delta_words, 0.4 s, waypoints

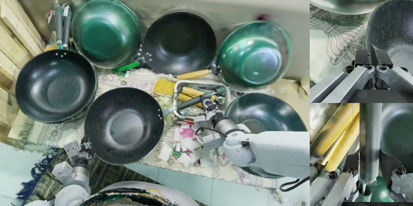R 193 819 368, -22 55 81, -35 -82 46, 24. L -274 859 227, -10 54 83, 91 -29 30, 6. Camera 939, 0 92 39, 100 0 0

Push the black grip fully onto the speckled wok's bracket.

R left 21 down 7 near 4 tipaway 1 tipleft 1 close 15 L down 1 tipaway 0 close 6
